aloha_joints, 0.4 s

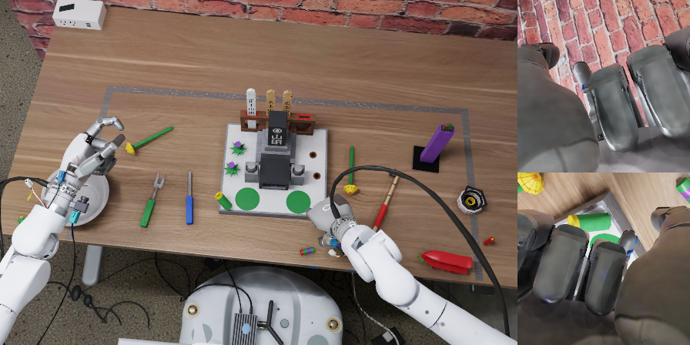R joints -56 -67 -31 -146 -51 -21 52, 376 -121 93, -4 -5 -100, -95 -30 6, 23, tips -23 -147 238, -20 -176 238, -2 -142 143, 18 -144 136, 36 -150 126. L joints 99 62 -18 -108 -64 -24 -11, 482 331 322, 36 -92 17, 89 29 -34, 19, tips -44 149 230, -43 174 229, -14 143 136, 7 145 130, 26 152 122. Camera -9 -10 1352, 38 4 -92, 10 -100 0
[1.736, 1.090, -0.313, -1.891, -1.114, -0.414, -0.194, 0.20, -0.044, 0.149, 0.230, -0.043, 0.174, 0.229, -0.014, 0.143, 0.136, 0.007, 0.145, 0.130, 0.026, 0.152, 0.122, -0.972, -1.171, -0.533, -2.548, -0.882, -0.369, 0.913, 0.24, -0.023, -0.147, 0.238, -0.020, -0.176, 0.238, -0.002, -0.142, 0.143, 0.018, -0.144, 0.136, 0.036, -0.150, 0.126]

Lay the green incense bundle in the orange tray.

[1.736, 1.090, -0.313, -1.891, -1.114, -0.414, -0.194, 0.22, -0.043, 0.149, 0.229, -0.042, 0.173, 0.229, -0.014, 0.143, 0.136, 0.007, 0.145, 0.130, 0.026, 0.152, 0.122, -1.047, -1.135, -0.587, -2.533, -0.975, -0.362, 0.835, 0.27, -0.023, -0.147, 0.238, -0.020, -0.176, 0.238, -0.002, -0.142, 0.143, 0.018, -0.144, 0.136, 0.036, -0.150, 0.126]
